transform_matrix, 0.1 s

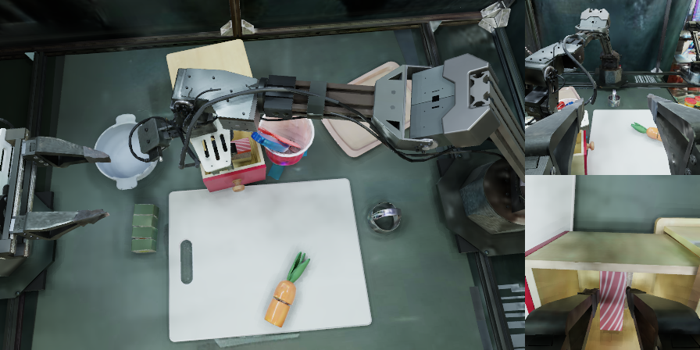R 134 36 66, 0 -10 -100, 98 17 -2, 25. L 10 170 294, 2 -100 3, -100 -2 7, 63. Camera -123 -13 715, 29 -2 -96, -8 -100 0
right matrix: -0.173 0.985 -0.002 0.134 0.980 0.172 -0.100 0.036 -0.098 -0.020 -0.995 0.066; gripper: 0.025
left matrix: 0.065 -0.998 0.017 0.010 0.028 -0.016 -0.999 0.170 0.997 0.066 0.027 0.294; gripper: 0.063

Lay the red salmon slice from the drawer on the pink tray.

right matrix: -0.171 0.985 -0.004 0.137 0.985 0.171 -0.022 0.046 -0.021 -0.008 -1.000 0.136; gripper: 0.014
left matrix: 0.065 -0.998 0.017 0.010 0.028 -0.016 -0.999 0.170 0.998 0.065 0.027 0.294
